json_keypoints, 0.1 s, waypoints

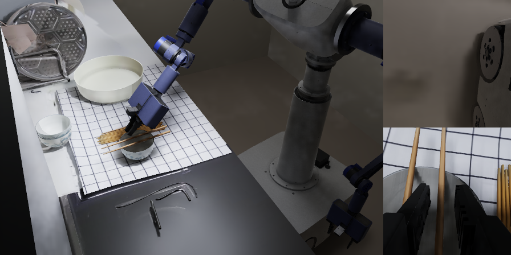R 806 -111 99, 67 -10 -74, -14 -99 1, 16. L 213 423 -405, 14 0 -99, 2 -100 1, 82. Base. Camera 1231 786 893, -47 -62 -63, -80 61 0
{"right": {"points": [725.8, -98.4, 187.5, 808.3, -93.1, 98.7, 803.3, -128.6, 99.2]}, "left": {"points": [196.8, 423.2, -285.9, 214.7, 371.8, -404.4, 212.3, 473.8, -405.1]}, "base": [0.0, 0.0, 0.000]}

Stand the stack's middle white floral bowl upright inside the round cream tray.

{"right": {"points": [749.5, -139.1, 222.7, 831.3, -130.2, 133.0, 825.6, -170.8, 133.2]}, "left": {"points": [195.9, 423.5, -286.0, 214.2, 372.1, -404.4, 211.8, 474.1, -405.1]}, "base": [0.0, 0.0, 0.001]}
